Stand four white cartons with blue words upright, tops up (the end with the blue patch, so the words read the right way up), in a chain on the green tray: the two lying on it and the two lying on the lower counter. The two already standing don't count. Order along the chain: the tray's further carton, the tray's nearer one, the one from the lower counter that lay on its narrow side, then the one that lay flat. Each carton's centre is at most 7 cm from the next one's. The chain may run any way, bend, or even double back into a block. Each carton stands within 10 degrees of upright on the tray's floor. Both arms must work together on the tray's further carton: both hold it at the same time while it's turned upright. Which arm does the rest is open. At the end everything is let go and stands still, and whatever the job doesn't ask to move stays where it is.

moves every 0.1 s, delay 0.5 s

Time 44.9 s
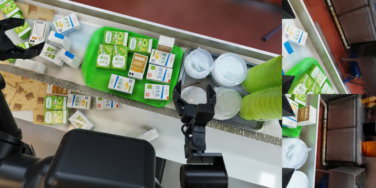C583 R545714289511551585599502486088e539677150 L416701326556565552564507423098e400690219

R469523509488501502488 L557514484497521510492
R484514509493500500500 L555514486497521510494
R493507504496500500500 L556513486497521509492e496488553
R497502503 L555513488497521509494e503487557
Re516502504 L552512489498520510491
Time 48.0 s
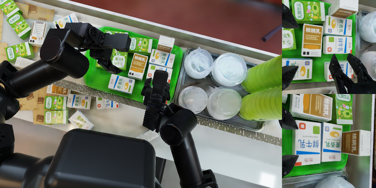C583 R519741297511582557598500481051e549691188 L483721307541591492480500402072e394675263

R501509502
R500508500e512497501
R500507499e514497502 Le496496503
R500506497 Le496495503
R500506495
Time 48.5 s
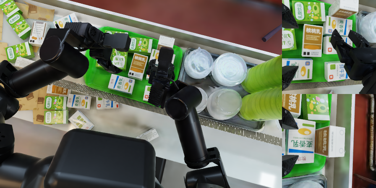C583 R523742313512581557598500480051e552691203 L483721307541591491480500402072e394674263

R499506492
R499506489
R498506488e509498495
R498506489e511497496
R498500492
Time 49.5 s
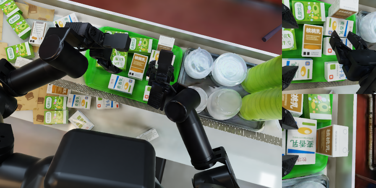C583 R523744311512581558598500480051e558690202 L483721307541591492480500402072e394674264

R520453483508504519500e527488459 L549524486
R526459477511506524500 L550524487
R532474468510506526500 L549523487
R531483465510506527500 L548522487
R533490464509506525500 L536516490
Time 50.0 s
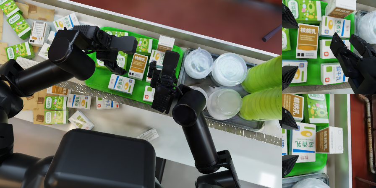C583 R523730308502580560597513479051e562688194 L492726305541591492481500402072e401676265

R530493463508505525500 L525510492
R524497472505504517500 L511504497
R519502480501504510500 L505501498
R508500491501502505500
R504502496
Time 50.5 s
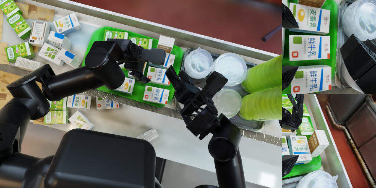C583 R535714296472559576576562480051e572678168 L514738300541591491480499402072e418681264

R501501499
hold
hold
hold
hold
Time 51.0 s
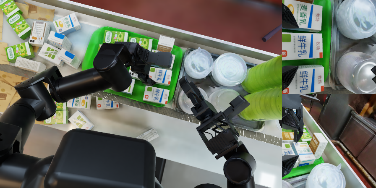C583 R542712288466549580562576481051e571669153 L516739299541591491480499402072e422682264

L500504501
L500509501500498499500
L499516499
L499520496499498500500
L499520496499498501493
L500518495499499500493
L499513495499500500494
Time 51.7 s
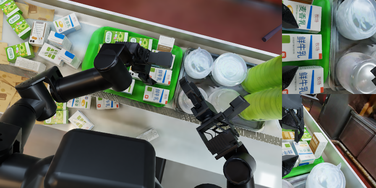C583 R542712288466549580562576481051e570669153 L517740301542591493481501402072e422683263

L497509496
L499504497
L499504498
L499503498499500500486e497497505
L499501498499500500486e497497506
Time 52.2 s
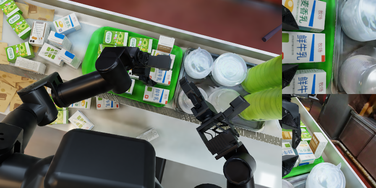C583 R542712288466549580562576481051e570669153 L517748299542591493483501401066e422685260

L497500500500500501489
L498500500500500501491
L498500500500500500491
L498501500500500500491
hold
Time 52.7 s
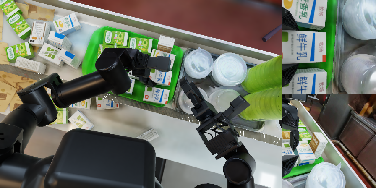C583 R542712288466549580562576481051e570669153 L517749299542590493483500401062e422685260

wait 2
L499496500
L499491500
L500479500
L501469502
R494501502501501504500 L499463506
R488502505503501508500 L496461509
R474506510505502515506 L487463516
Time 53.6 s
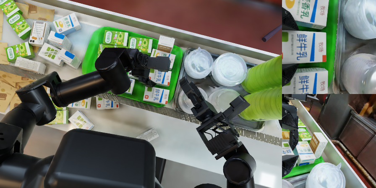C583 R542712288466549580562576481051e570669153 L516749298541591493484499401061e421684261

R464507515508504521506 L481465521
R456508517509504526511 L473469527
R454509518509504527508 L470470529501501500490
R456509518509504525513 L469473529
R457509517508504524509 L470474529
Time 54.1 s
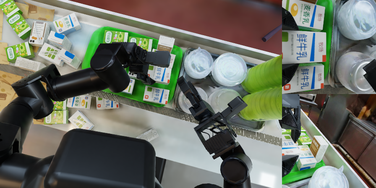C583 R537713290462541583553583484052e565672154 L514733300541591492483499401061e418680267

R468507513506503518506e486512517 L478480521
R478505509504502512500e500507514 L485486516
R489503504502500505500 L494492506
R494502501 L498495503
L501497501
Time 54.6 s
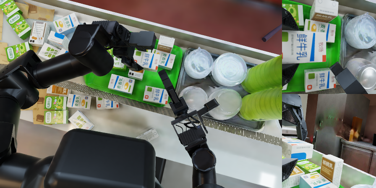C583 R516716298458507590510599497068e549682159 L499720311541591491482499402061e409673272

L501497501
L501497501
L501498501
L501498501
L501498501
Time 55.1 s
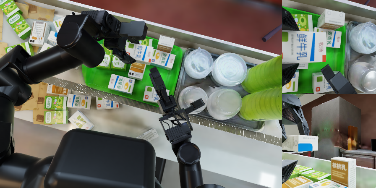C583 R510717300459500591500600500070e546685164 L495717315541591492482500402061e405671274

L501497500
L501497500
L501497500
L501498501
L501498501
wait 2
R498500505
R496500510499499501500
R491500520499499502491e506508519
R487499527500499502491e506510526
R485499527500499501484
R488498525500500501489
R492498517500500500493
R495498511e511502512
R498500505e516500508
R496501502
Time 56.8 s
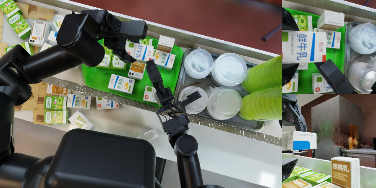C583 R506718310458500591498600499060e548688170 L495717315541591492482500402061e405671274

R498500500500499500476
R500500500500500500476
R500500500500500500482
R500500500500500500492e507499502
R500500500500500500492e507499502
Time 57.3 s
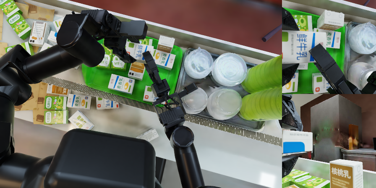C583 R504717315458500591498600499053e550690177 L495717315541591492482500402061e405671274

R499500500500500500492
hold
hold
R500498500500499498490 L500498499500500498490
R500496500500499496490 L501496499500500496490
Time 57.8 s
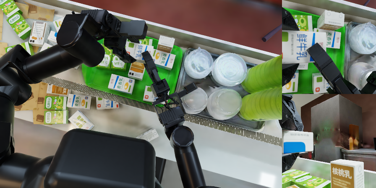C583 R504717315458500591497600499038e551689177 L495717315541591492482500402061e405671274

R501490500500498491490 L501492499500499491490
R501485500500497487490 L501489498501497487490
R501480499501495482490 L501485497501496482490
R501476499501495479490 L502482497501495479490
R500474499501494477490 L501481497500495477490
R500475499500494477490 L502482497500495476490
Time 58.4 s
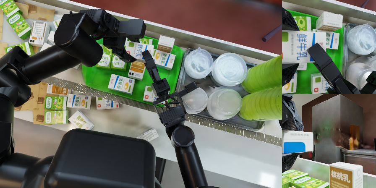C583 R504714315457502590503600500038e554689177 L496715316547588493483501401061e403673270

R500476499501494476490 L503482497500494476490
R499476500501494476490 L503482497500494476490
R499477500501493476490 L503484497500494476490
R499479500501493476490 L503485497500494476490
R499481500501494476490 L504487497500494476490
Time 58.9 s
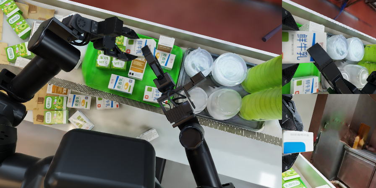C583 R505702316453516587539592503038e564686179 L497705316576565500492508401061e398681253

R499482500501494476490 L504488498500494476490
R499484500501494476490 L505488498500494476490
R498484501501494476490 L505489499500494476490
R498486501502494475490 L505489499500494476490
R498486501502494475490 L506489499500494475490e516503491
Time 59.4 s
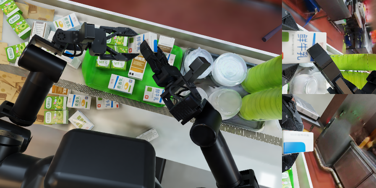C583 R505690316455534583572568511038e576681190 L499696316595529509506511401061e401689233

R499488501502494476490 L506490499500494476490e514503498
R498489502502494477490 L506491500501495477490
R499491502501495480490 L506492501501496480490
R500492503501496484490 L506493501500496484490e518502509
R500494502501497489490 L504494501500497489490e503500510
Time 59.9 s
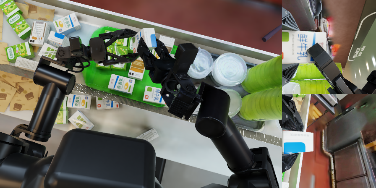C583 R505683316466549580593532520038e582677207 L502691315597487519520507402061e413693223

R500497502501499493490 L503496500500499494490
R500499502501500497490 L502498500
hold
L502499499
L502499499
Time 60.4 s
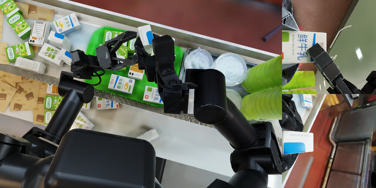C583 R504679316476557578596503528038e582672223 L503688315587458526529501404061e421694223

L502499499
L502499499
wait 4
L500500499501500499522
L500500498500500499522
L498502498500501500517e486499507
L495507501499500501507e479498510
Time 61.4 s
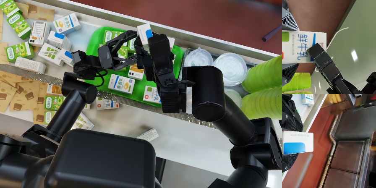C583 R504679317477557579596500528038e581671225 L504687316586456527530500405061e421694225

L488512498499500503500
L481512496
R501507497500502500490 L463520489499500503500
R503515494500505500490 L450527483498499505500e462493487
R505537485499512500490 L446537475497499509500e454489478
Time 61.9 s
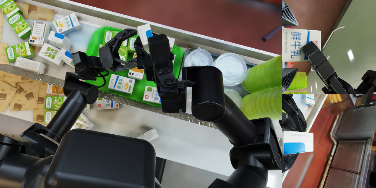C583 R504680317477557579596500528038e581671225 L504685315585453526529501404081e418694225

R506552479499517501490 L451542466496500512500
R502565471497517502490 L454544463495499513500
R503567469497518502490 L455545460494500513500
R504568470497519501490 L456546458494500514500
R503567470496518501490e465519454 L456544459495499514500
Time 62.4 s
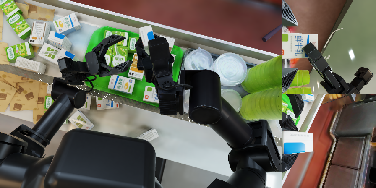C583 R507684316487555582598498517038e579675219 L487692308587457526529502404081e406691221

R501550477497512501490e471513465 L456544459495500515500
R499535483497508502490 L456545459494500515500
R500516492499504501490 L457547460494500515500e490485475
R499506496 L458550461494500515500e495488477
L461553468494498516500
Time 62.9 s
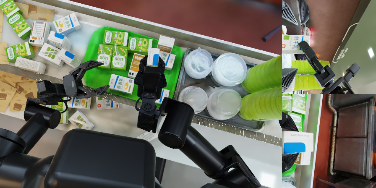C583 R512714305515555582599499483038e569686199 L468710289593476528530502404081e391684208

L464557470493499518500
Re494502495 L473562481493499520500
Re493502495 L481566491493499521500
L492563504494498519500e512510506
L499561513494498518500e515513509
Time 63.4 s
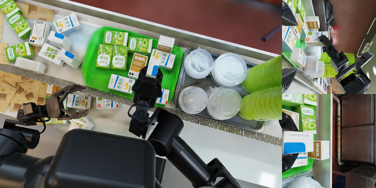C583 R512722301520557580597500476038e562689191 L450732269596502528528501404081e385678199

L500543514496498513500
L498527511498499509500
L495515505499499505500
L495507502
L494504500
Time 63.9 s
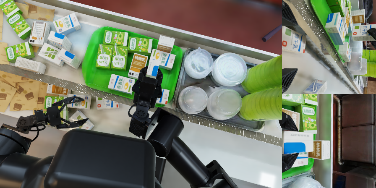C583 R512723301520557580597500476038e561689190 L445764265589537526528499404081e387679199

L495503499
L495503499
L494504499
L494504498
L494504499
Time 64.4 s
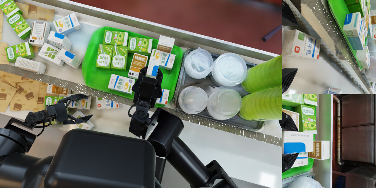C583 R512722301520557580597500476038e561689190 L446770268587543526529500404081e390682202

L494504499
L494504498
L494504499
L495503499
L495503499
R499504501 L494504499
R499508502 L494504498
R498517504 L494504498
R496523506499501500490 L494504499
R496524506 L494504498
R497522506 L494503499
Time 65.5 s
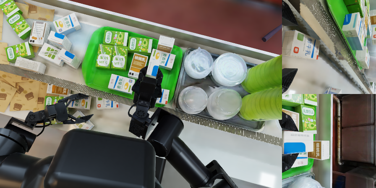C583 R512722301519557580597500476038e560689190 L446770268587543527529500404081e390682202

R499517504 L495503499
R499514502 L494504498
R499508502 L494504498
R499506501 L494504498
R500503501 L494504498
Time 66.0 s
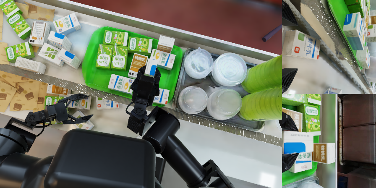C583 R511732304520557579597500475038e558690191 L446770268587542527529500404081e390682202

R500502501 L494504498
L494504499
L496502499
L498501500
L498500501
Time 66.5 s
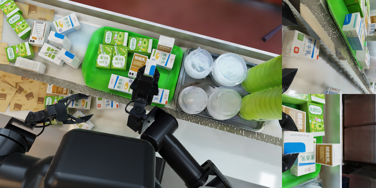C583 R510736305520558579597500475038e557690191 L446770268587543526529500404081e390682202

L498500501
L498500500
L498500500
L498501500
L498500501
L498500501
L498500501
L498500501
L498500501
R500499499500501500514 L498500501
R500499499500501500512 L498500501
R499499498500500500510 L498500501
R499500496 L498500501
R498495492 L498500501
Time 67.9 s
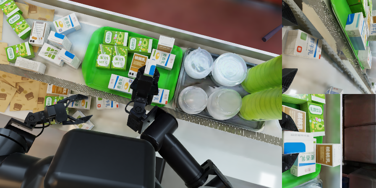C583 R510736305520558579597500475038e557690191 L445771267586544526530500404081e389681201

R498491489
R496479482498498500500
R495469475498496499500
R499476476496485498500
R503490477493474496500
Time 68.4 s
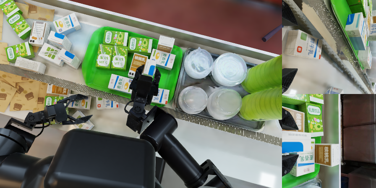C583 R510734304521557580597500475049e558690191 L445771267586544526529500404081e389681201

R515498484493471493508
R516502489494470494508
R517505491494470493509
R518506490493471493505e542462511
R517505491493471493507e535463512
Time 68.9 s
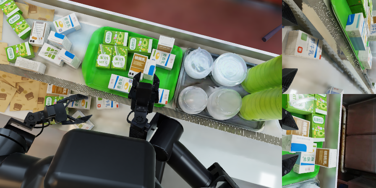C583 R508725293505562578600497496049e569684189 L444771267586544526530500404081e389681201

R518505491494471493505
R518506491494471493507
R518509489493471493505
R518509490492471493511
R517508490493472494509
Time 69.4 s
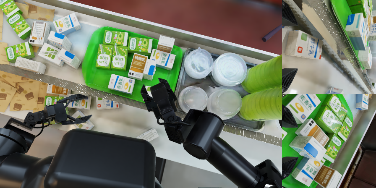C583 R512728287470573562586493550060e593667194 L444771267586544526530500404081e389681201

R516507491494473494507
R515509490493473494500
R511506494495481496500
R508504498497489497500
R505503498498495498500
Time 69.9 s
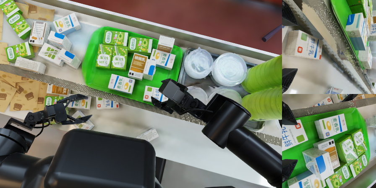C583 R518731281451582530546495589072e602653202 L444771267586544526530500404081e389681201

R502502500
R501502499
R502502499
R502502499
R502502499
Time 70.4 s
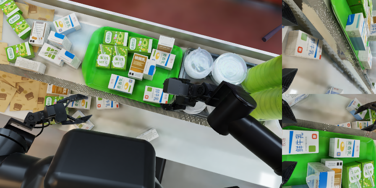C583 R522733277451587509517499599074e603650208 L444771267586544526530500404081e389681201

R502501499
R502501499
R502502499
R502502499
R502502499
R502502499
R502502499
R503507499500501502500
R504512499500501504500
R506524497500501505500
R505533497500501506500
R504538495499501504500
R502536496
R500525497
R500516498
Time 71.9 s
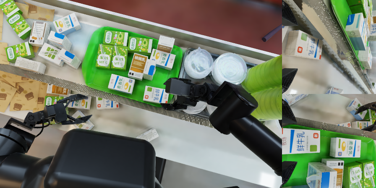C583 R523737278447584510517499599074e603651207 L444771267586544527530500404081e389681201

R499507499
R498504499
R499501500500500500478
R499500500500500500478
R500500500500500500482
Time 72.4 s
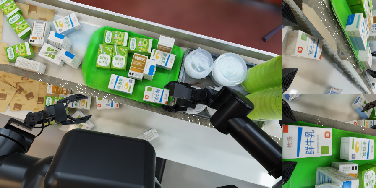C583 R525751277444582510518500598074e601656206 L444771267586544527530500404081e389681201

R500500500500500500491
R500500499500500500491
R500500499500500500491
R500493500
R500486500
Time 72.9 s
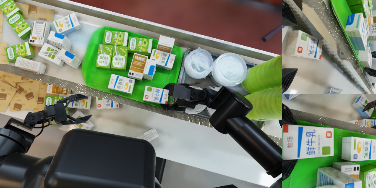C583 R524752277444582510518500598062e600656206 L444771267586544527530500404081e389681201

R499467501501499500490
R498452502503498499490
R499453506509490493490
R501460511515483487490
R501471511517480485490
R501480509517480484490
R501485508517480484490
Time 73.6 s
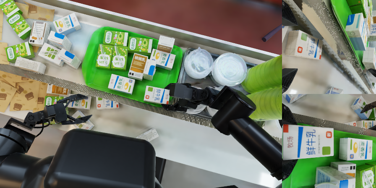C583 R525742276445583510517500599062e602652206 L444771267586544527530500404081e389681202

R500485507516480484490
R500486507516480484490
R500486507516480485490
R500486507516480485490
R502486508516480484490e500500497
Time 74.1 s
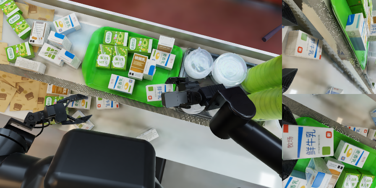C583 R528730281466592521480471594062e605646207 L444771267586544527530500404081e389681202

R501487507516480484490e500501496
R501489506516481484490
R500490506516481484490
R499490507516481484490
R499492508516481484490
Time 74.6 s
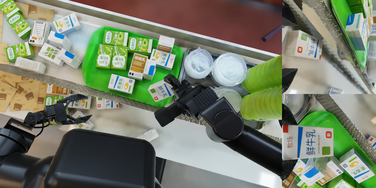C583 R530723286483590539439459567062e606644208 L444771267586544527530500404081e389681202

R497494509515480484490
R495499510515480484490
R495501512516481484490
R492506510515482484490
R491508509515483485490
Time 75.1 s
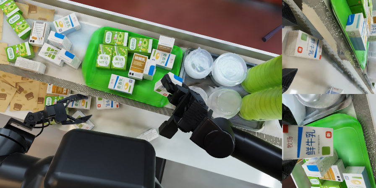C583 R531719291491578561410467528062e606644206 L444771267586544527530500404081e389681202

R492508506510487490490
R495507503505492493490
R497502503503496497490
R498499502
R500498501
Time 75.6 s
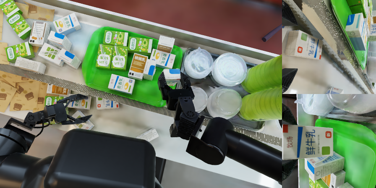C583 R528719297487560579401494489062e605645207 L444771267586544527530500404081e389681202

R500497501
R500498501
R499498501
R499497501
R499497501
